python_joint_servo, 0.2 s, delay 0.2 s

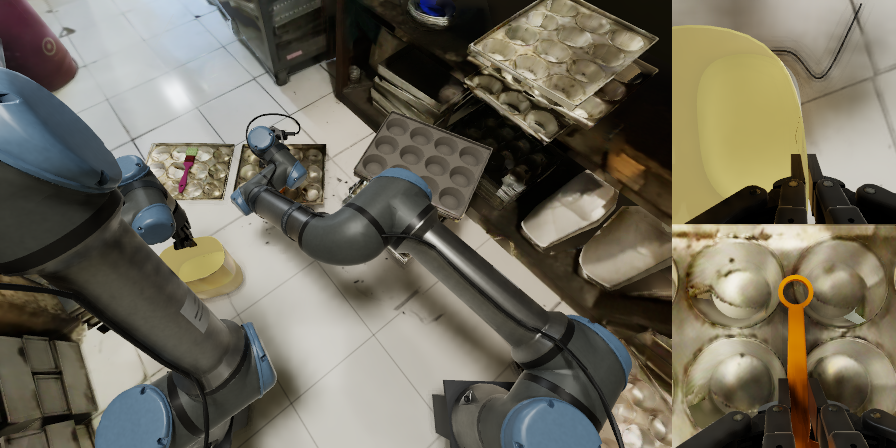R joints -43 -174 -35 -47 76 44, 775 240 45, 34 0 -94, 1 -100 0, 15. L joints -55 -115 -129 -32 92 286, 416 440 182, -11 -3 -99, 94 31 -11, 5. Camera 76 1 1007, 44 2 -90, 3 -100 -1
right.servo_j([-0.751, -3.045, -0.607, -0.812, 1.324, 0.763])
right.gripper.move(0.015)
left.servo_j([-0.962, -2.000, -2.255, -0.565, 1.608, 4.995])
left.gripper.move(0.005)

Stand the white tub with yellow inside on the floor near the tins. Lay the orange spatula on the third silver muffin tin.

right.servo_j([-0.751, -3.046, -0.605, -0.813, 1.324, 0.763])
right.gripper.move(0.040)
left.servo_j([-0.961, -2.001, -2.257, -0.562, 1.608, 4.995])
left.gripper.move(0.040)
